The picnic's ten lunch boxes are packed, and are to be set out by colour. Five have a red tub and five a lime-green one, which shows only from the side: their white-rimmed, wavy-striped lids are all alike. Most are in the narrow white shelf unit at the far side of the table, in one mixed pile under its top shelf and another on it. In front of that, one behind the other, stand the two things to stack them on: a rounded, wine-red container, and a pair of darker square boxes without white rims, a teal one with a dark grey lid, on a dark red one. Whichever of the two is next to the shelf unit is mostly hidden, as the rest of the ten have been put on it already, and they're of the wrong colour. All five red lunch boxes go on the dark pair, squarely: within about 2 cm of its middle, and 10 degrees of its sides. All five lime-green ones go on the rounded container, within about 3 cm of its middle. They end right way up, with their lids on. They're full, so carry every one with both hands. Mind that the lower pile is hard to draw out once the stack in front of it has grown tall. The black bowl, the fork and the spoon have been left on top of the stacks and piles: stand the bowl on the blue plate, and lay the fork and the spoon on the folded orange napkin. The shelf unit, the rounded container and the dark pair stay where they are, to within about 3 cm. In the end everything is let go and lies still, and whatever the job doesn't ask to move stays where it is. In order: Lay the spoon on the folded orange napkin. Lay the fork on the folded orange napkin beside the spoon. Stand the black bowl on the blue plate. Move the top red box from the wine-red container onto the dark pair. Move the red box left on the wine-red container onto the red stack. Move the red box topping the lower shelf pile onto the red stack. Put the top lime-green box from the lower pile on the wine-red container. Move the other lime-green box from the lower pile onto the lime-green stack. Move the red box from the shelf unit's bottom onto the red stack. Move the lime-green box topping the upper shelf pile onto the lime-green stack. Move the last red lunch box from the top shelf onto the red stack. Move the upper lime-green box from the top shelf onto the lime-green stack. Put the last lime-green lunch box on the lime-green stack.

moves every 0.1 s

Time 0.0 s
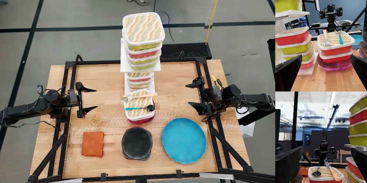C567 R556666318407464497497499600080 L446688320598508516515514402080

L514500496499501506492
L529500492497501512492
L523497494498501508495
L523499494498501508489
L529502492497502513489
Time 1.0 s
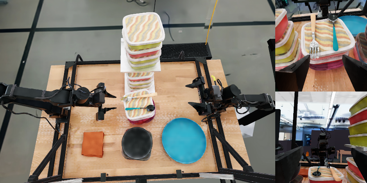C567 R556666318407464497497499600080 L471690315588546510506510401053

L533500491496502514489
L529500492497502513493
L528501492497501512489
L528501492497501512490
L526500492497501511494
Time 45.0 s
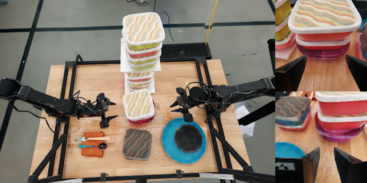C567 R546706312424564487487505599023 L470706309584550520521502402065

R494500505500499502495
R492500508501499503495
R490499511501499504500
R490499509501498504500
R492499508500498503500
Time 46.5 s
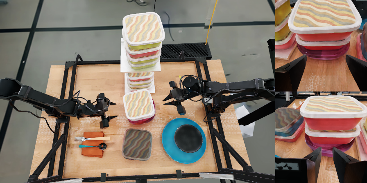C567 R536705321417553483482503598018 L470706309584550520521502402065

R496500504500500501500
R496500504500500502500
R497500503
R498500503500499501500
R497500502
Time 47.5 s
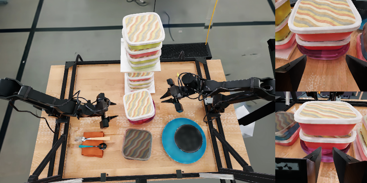C567 R532704324414549482481502598018 L470706309584550520521502402065

hold
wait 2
R494501499 L506500501
R488501498 L511501503
R484499498 L514501503
R484500499 L514500502
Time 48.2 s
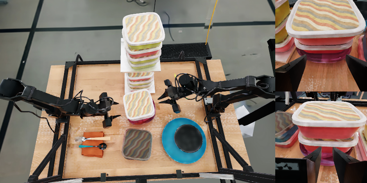C567 R529705323415549482480502598018 L474707310584550520522502402065

R488500499 L510500502
R489500499 L510500502
R488500499 L511501502
R487500499 L511500502
R489500499 L510500502
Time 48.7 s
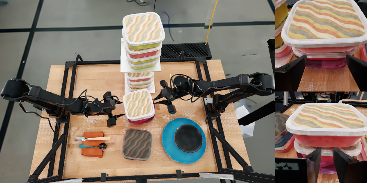C567 R522705322415549482480502598018 L480707312584550520522502402065

R490500499 L508500501
R491501499 L508500501
R493499500 L506501501
R495497499 L505498501
R495495499 L505495501
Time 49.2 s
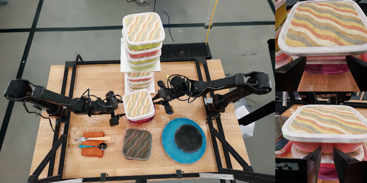C567 R519705322415550482480502598018 L483707313584551520522502402065

R497486499 L503486500
R498476500 L502476500
R498481500 L502480500
R498492500 L502490500
R498497500 L502496499
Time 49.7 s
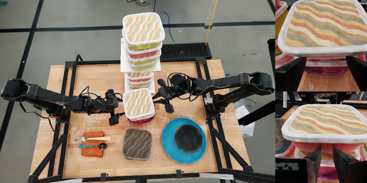C567 R519700322416551482481502598018 L483702313583552520522502402065

R498497499 L502496499
R498496500 L502496500
R498497500 L502496500
R498496500 L502495500
R498496500 L502495499
R498496500 L502496499
R498497500 L502496500
R498497500 L502496500
R498496500 L502496499
R498497494 L502496494
R497496488501501501500 L501496489500501499500
R497497485500502501500 L501495487500502498500
R498497485500503501500 L501495488499502498500
R498497487 L501495488499502498500
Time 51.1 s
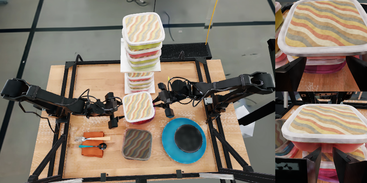C567 R519700315416551485483502599018 L482702308584552517519502402065

R498497487500502501500 L502495489500502498500
R497498486 L502495488500502498500
R497498485500502501500 L502495487500502499500
R498497485500503501500 L502494487499502499500
R498497485 L502495488499502498500
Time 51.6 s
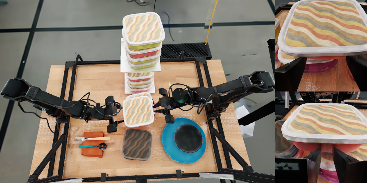C567 R519701308415551487486501599018 L482702302584552514515503401065

R497497486500503501500 L501495488499502498500
R497497486500503501500 L501496488500502499500
R497497490 L502495491
R497496490 L502496492500501498500
R497496488500502502500 L502495490500502498500
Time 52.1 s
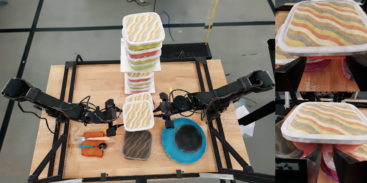C567 R519701302415552490488500599018 L482702297585552512512503401065

R497497486500503501500 L501495487
R497497486500503501500 L501495487499502499500
R497497486500503501500 L502495488499502498500
R497497486500503502500 L502495488499502498500
R497497486 L502496487500502499500
